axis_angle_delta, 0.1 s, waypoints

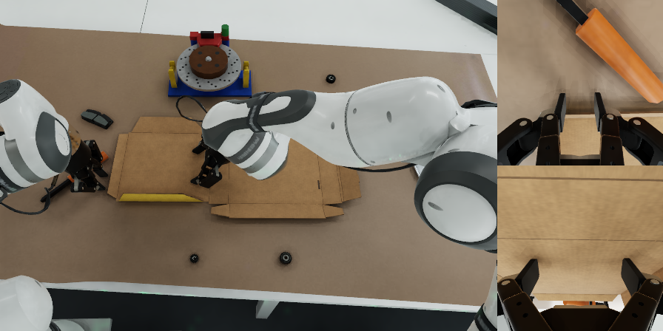R 439 139 8, -3 64 -77, -100 -6 -1, 87. L 379 364 20, 2 -17 -99, 100 3 1, 35. Camera -9 7 837, 49 -1 -87, 4 -100 4

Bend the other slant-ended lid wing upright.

right position: -0.4 -0.3 -0.8; rotation: -0.83 0.19 0.52 0.8; gripper: 8.7
left position: 0.2 -1.7 0.1; rotation: 0.18 0.49 0.85 0.8; gripper: 3.5
